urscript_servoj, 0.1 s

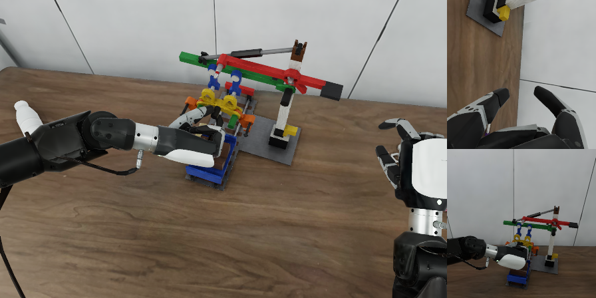R joints -12 -25 -5 -7 -55 1 0, 527 -301 188, 75 26 -61, 62 7 78, 31, tips -9 129 179, -6 181 173, -12 129 110, -34 125 105, -51 127 109. L joints -69 38 -86 19 131 11 32, 566 20 157, 96 -27 -5, -22 -67 -71, 13, tips 51 140 168, 46 173 161, 41 132 105, 62 128 97, 78 128 96. Camera 170 -50 759, 46 6 -88, 12 -99 -1
servoj([-0.2047, -0.4297, -0.0874, -0.1147, -0.9525, 0.0216, -0.0002]) # right
rq_move(178) # right
set_thumb([-0.009, 0.129, 0.179]) # right
set_index([-0.006, 0.181, 0.173]) # right
set_middle([-0.012, 0.129, 0.110]) # right
set_ring([-0.034, 0.125, 0.105]) # right
set_little([-0.051, 0.127, 0.109]) # right
servoj([-1.2051, 0.6551, -1.5020, 0.3371, 2.2820, 0.1910, 0.5524]) # left
rq_move(223) # left
set_thumb([0.051, 0.140, 0.168]) # left
set_index([0.046, 0.173, 0.161]) # left
set_middle([0.041, 0.132, 0.105]) # left
set_ring([0.062, 0.128, 0.097]) # left
set_little([0.078, 0.128, 0.096]) # left

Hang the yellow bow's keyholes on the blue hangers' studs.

rq_move(167) # right
set_thumb([-0.009, 0.130, 0.178]) # right
servoj([-1.1871, 0.6445, -1.4542, 0.3570, 2.2996, 0.1758, 0.5764]) # left
rq_move(255) # left
set_thumb([0.051, 0.139, 0.168]) # left
